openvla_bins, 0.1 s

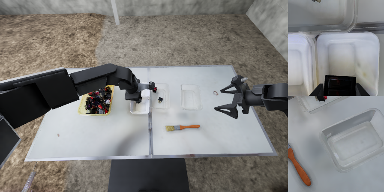R 330 16 501, -54 9 84, 53 -73 42, 99. L -27 10 604, 30 49 82, -4 87 -50, 31. Base. Camera 640, -1 -49 -87

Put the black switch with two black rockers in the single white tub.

128 128 128 128 128 128 252 130 129 130 128 128 128 69 128 128 128
